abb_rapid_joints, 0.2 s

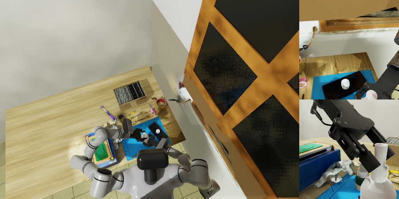R joints -20 113 -128 -112 -118 -30 122, 286 19 78, 57 74 -36, 79 -61 -1, 50. L joints -28 -91 92 114 95 82 -152, 284 25 170, 11 -74 -67, -99 -17 3, 45. Camera -86 3 1334, 48 -3 -88, -8 -100 -1
T_ROB_R: MoveAbsJ [-19.9,113.0,-128.1,-112.1,-118.4,-29.5,121.7], vmax, fine, tool0;
T_ROB_R: g_MoveTo 50.1;
T_ROB_L: MoveAbsJ [-28.4,-91.3,92.2,114.0,95.3,82.2,-151.6], vmax, fine, tool0;
T_ROB_L: g_MoveTo 45.0;

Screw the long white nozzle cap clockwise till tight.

T_ROB_R: MoveAbsJ [-19.4,112.4,-128.5,-112.1,-118.6,-28.9,121.9], vmax, fine, tool0;
T_ROB_R: g_MoveTo 8.4;
T_ROB_L: MoveAbsJ [-51.8,-86.7,98.9,109.1,97.7,92.8,-163.6], vmax, fine, tool0;
T_ROB_L: g_MoveTo 45.6;
